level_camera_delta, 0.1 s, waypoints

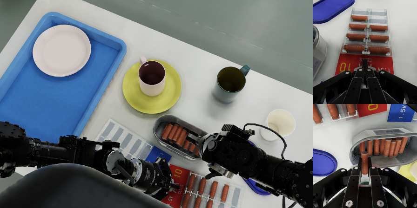R 132 926 200, -5 96 28, -87 -18 47, 13. L 51 983 92, 69 71 -16, -23 0 -97, 0. Camera 1000, 0 95 33, 100 0 0

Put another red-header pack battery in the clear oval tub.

R486531505500500501487 L501500501500500500500
